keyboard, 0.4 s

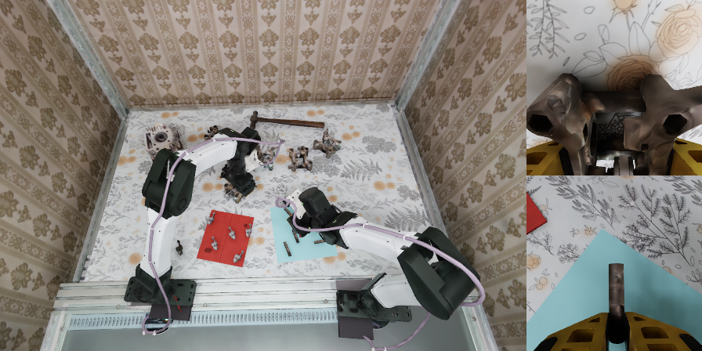R 75 884 386, -42 78 46, 73 0 68, 9. L -108 910 513, -3 100 -3, 71 0 -71, 53. Camera 946, -2 85 52, 100 3 0

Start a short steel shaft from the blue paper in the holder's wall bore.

R> a1 r1 x9 L> x34
